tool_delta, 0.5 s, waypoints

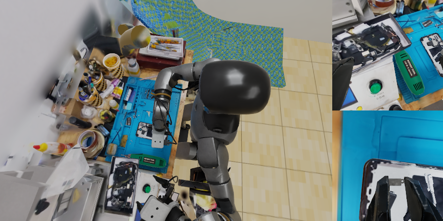R -28 749 98, -2 95 -30, -100 1 9, 15. L -55 518 -94, -68 59 44, 53 -3 85, 82. Camera 776, 0 96 30, 100 0 0

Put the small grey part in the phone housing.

R498497507498502505485 L500500500500500500500
